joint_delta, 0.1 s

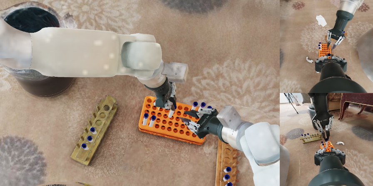R joints -48 59 -5 87 3 -24 -43, 452 -39 204, 28 65 -71, 92 -39 0, 24. L joints -12 -60 75 -84 -41 37 31, 458 -2 235, 1 -35 -94, -100 -4 0, 14. Camera 87 -15 1212, 36 12 -92, 31 -95 0

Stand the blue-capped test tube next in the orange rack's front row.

R501504497500498497502501 L482485523511479492490486
